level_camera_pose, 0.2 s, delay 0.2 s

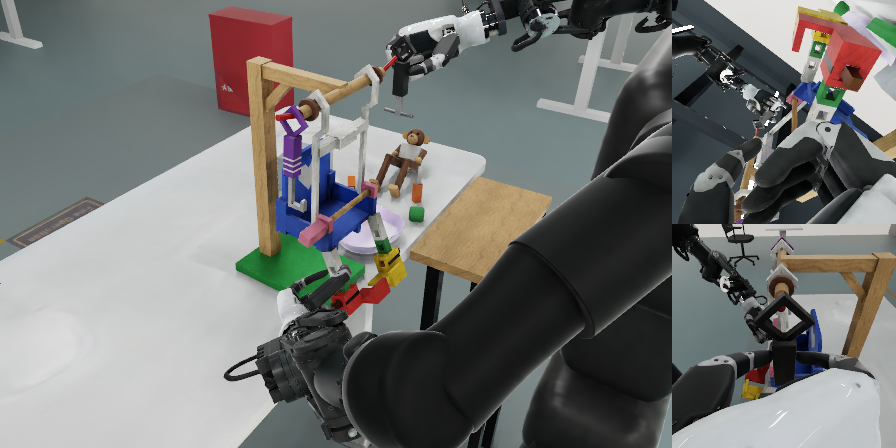R 111 345 977, -55 35 -76, -81 0 58, 20, tips -3 110 202, -6 153 207, -16 119 142, -33 122 143, -50 129 144. L 1 554 718, 43 -29 85, -63 59 52, 38, tips 40 101 200, 44 163 204, 41 120 137, 59 124 134, 77 131 132. Camera 686, 1 55 84, 100 -1 0
R528586494445535424419500558020t500500500i500500500m500500500r500500500l500500500 L500639429543471585437559552038t500500500i500500500m500500500r500500500l500500500

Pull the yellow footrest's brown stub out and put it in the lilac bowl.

R528586494445535424419500558000 L497646437551485585424539553046
